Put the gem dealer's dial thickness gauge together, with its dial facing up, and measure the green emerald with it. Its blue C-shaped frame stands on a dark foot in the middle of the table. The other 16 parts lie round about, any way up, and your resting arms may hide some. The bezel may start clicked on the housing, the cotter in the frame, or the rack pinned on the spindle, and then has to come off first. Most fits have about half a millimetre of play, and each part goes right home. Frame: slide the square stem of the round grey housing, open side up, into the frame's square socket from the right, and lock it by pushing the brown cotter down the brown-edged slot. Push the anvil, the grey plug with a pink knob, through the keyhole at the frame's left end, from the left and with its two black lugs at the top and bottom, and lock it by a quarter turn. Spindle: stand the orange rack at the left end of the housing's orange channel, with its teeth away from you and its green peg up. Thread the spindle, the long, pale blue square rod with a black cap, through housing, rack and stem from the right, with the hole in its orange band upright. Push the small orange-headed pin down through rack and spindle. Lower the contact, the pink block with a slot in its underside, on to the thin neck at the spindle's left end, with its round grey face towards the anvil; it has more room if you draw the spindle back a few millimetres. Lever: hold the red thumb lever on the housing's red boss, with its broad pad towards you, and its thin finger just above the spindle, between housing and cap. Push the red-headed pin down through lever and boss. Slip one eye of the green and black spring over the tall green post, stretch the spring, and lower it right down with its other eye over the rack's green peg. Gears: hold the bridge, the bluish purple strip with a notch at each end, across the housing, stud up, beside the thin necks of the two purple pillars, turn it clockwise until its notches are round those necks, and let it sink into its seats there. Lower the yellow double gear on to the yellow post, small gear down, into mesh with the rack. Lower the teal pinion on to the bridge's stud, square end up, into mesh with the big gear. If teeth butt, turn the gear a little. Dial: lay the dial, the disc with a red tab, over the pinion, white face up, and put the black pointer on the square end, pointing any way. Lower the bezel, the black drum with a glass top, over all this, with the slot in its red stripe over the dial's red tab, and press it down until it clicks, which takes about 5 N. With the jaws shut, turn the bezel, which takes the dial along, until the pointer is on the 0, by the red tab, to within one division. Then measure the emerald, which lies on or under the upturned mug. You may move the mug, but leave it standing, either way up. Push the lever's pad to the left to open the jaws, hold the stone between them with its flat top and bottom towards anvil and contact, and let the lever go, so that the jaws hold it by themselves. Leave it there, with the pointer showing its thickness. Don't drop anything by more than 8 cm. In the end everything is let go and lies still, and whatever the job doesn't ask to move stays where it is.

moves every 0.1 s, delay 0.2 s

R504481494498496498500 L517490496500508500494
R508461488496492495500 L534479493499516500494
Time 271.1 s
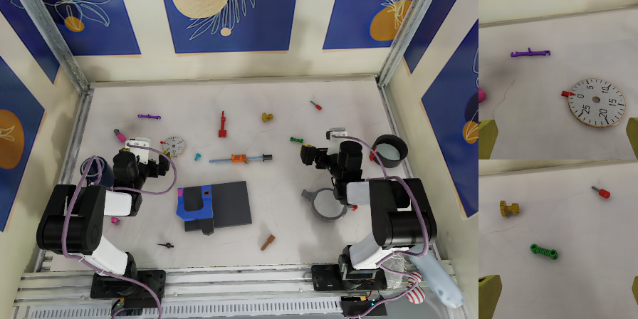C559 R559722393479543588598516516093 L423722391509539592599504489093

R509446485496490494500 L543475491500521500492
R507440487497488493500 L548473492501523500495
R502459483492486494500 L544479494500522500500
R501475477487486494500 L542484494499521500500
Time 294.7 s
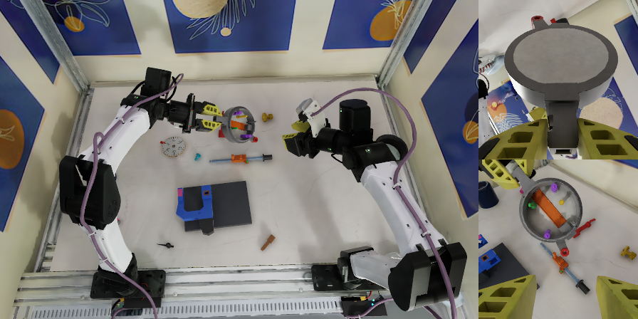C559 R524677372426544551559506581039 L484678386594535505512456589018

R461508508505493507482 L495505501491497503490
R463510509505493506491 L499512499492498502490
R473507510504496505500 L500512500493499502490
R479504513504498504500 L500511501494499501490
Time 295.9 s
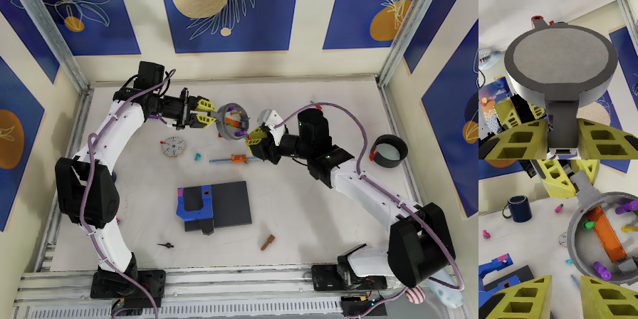C559 R499681370413531538541504591019 L481675387593537507508464593018

R495505514501504499500 L500503499
R497503514501504499500 L500501499
R499500513501504499500
R500501513501504499500
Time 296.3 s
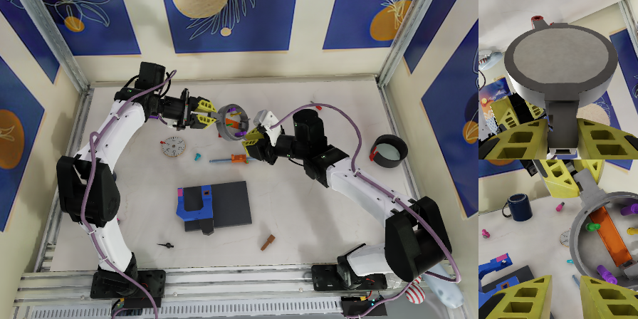C559 R497683371413532537541505591019 L481677387593537506508465593018

R500501513500504499500
R500501513500504499500
R500500511501504499500
R500497509501503500500
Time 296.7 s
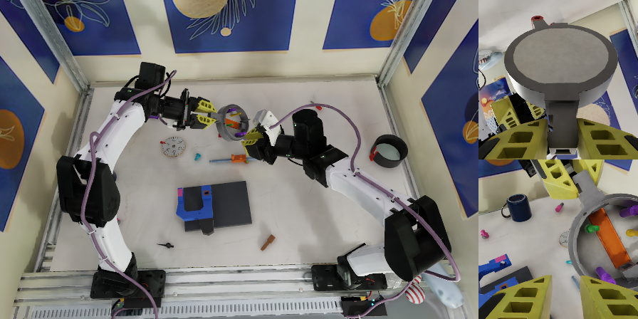C559 R497684371413532537541504591019 L481677387592537506508465594018

R500494506
R499495503
R500498501
hold
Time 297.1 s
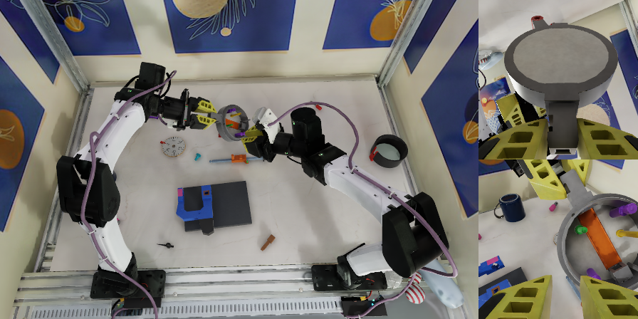C559 R497684374415532540544504590019 L481677387592538506508466594018

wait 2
R492501503501499502500
R486501506502499503500
R482501508502499504500
R486498505503500503500
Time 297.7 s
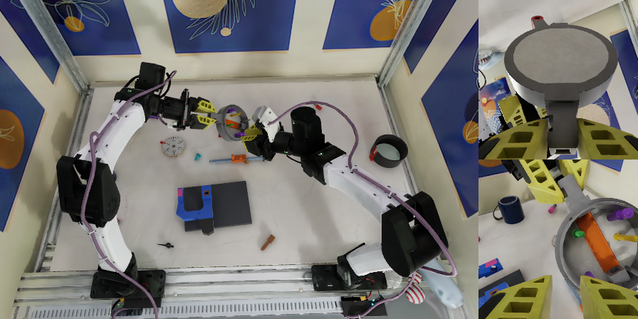C559 R496684375414532541544504590019 L481677387592538506508466594018

R489495505503500503500
R490495504502500502500
R490499504
R491502502
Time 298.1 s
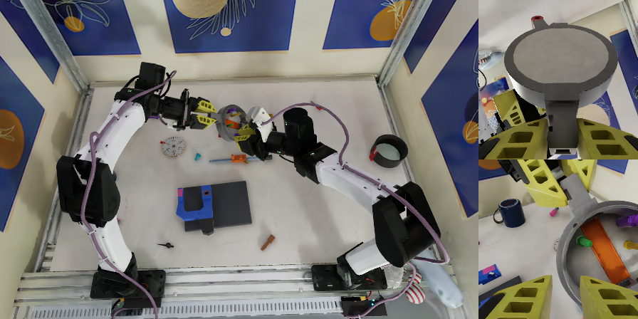C559 R492685377413529540543504590019 L481677387592538506508466594018

R492503501
R492502502500499500500
R491502502
R493501502
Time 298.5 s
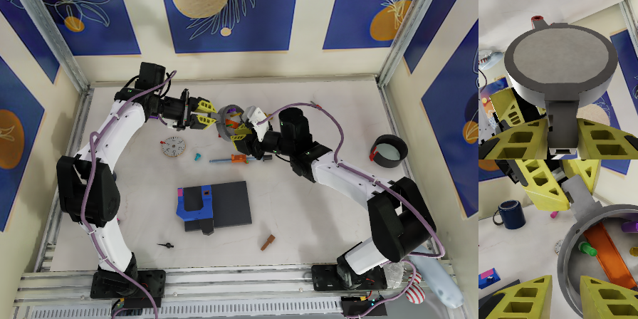C559 R489686377413529540543505590019 L481677387592538506508466594018

R495500500
R497499499
R498498500
R498498499
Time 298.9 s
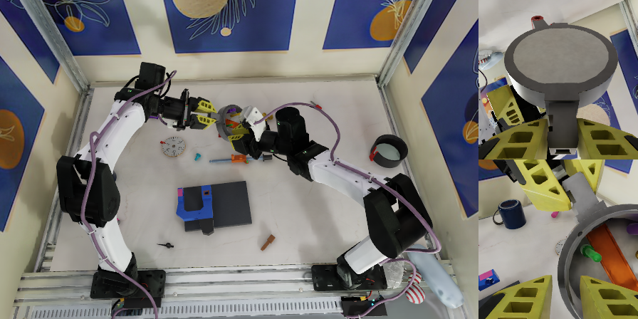C559 R488687378413530539542505591019 L481677387592538506508466594018

R498499499
R498499499
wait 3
R500500500500500499482
R500500500500500499482
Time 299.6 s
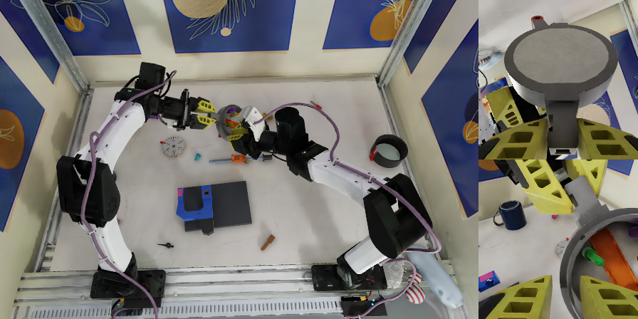C559 R487687378413529539542504591019 L481677387592538506508466594018

R500501499500499500495
hold
hold
hold
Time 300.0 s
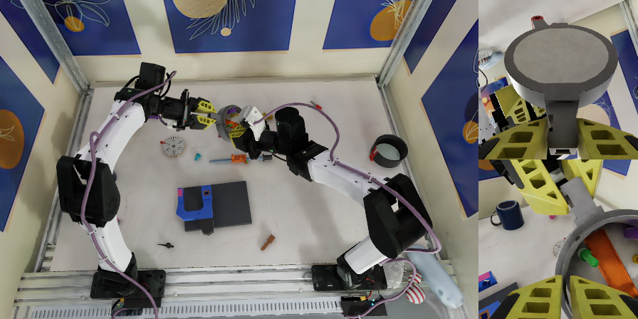C559 R487687378413529540543503590004 L481677387592538506508466594018

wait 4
L500500501500500500514
L500500501501500500511
L501500501501500500509
R501499501
R501497501
R501497501
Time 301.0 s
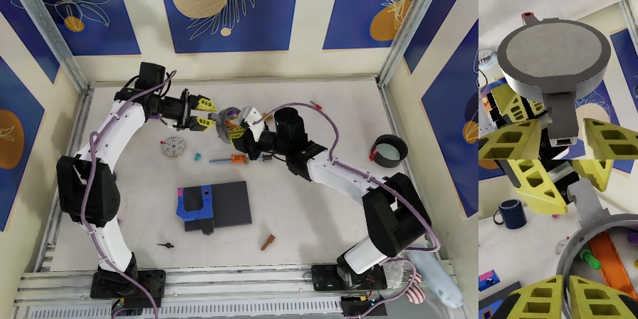C559 R487687378413530539542505591004 L481677387593537506508465593029

R501497501 L491498500
R501497501 L484495499
R501498501 L481493498
R501498501 L484492498
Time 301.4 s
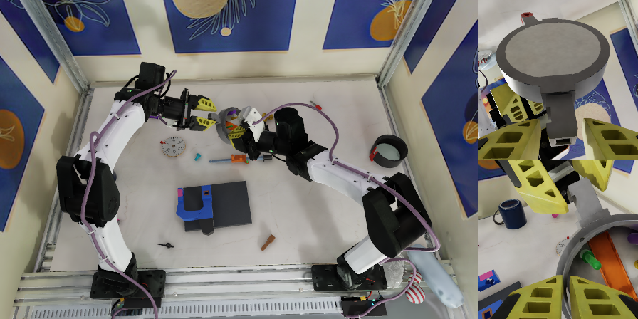C559 R487687378413530539542505591004 L480677387593537506508465593029

R501498501 L487492497
R501498501 L490493496
R501498501 L489493497
R501498500 L488493498
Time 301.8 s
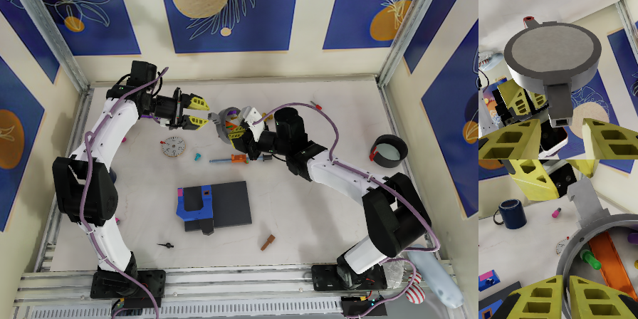C559 R487687378413530539542505591004 L476676387592537507508464593029

R501498500 L489494497
R501498500 L489494497
R501498500 L490495496
R501498500 L493495497
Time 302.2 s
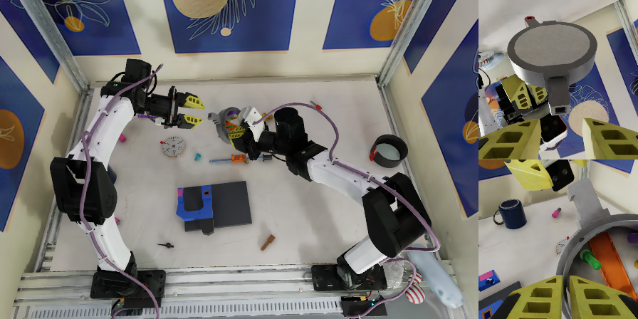C559 R487687378413530539542505591004 L473674387592537507508463593029

R501498500 L495497497
R501498500 L498497497
R500498500 L498497498
L498497498
